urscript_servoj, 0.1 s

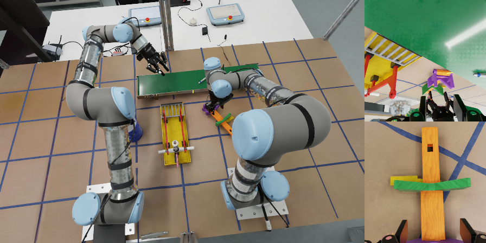R joints 94 -74 110 -110 -99 157, 446 -252 73, -26 -15 -95, -49 87 0, 66. L joints -96 -143 -39 -121 54 -41, 668 25 192, -49 -55 -67, 74 -67 1, 37. Camera -36 -11 1019, 42 -3 -91, -11 -99 -2
servoj([1.6421, -1.2999, 1.9229, -1.9206, -1.7245, 2.7424]) # right
rq_move(62) # right
servoj([-1.6673, -2.4987, -0.6892, -2.1091, 0.9454, -0.7152]) # left
rq_move(146) # left

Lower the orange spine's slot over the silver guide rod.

servoj([1.6418, -1.3040, 1.9196, -1.9133, -1.7245, 2.7420]) # right
rq_move(63) # right
servoj([-1.6681, -2.4967, -0.6918, -2.1074, 0.9451, -0.7154]) # left
rq_move(145) # left
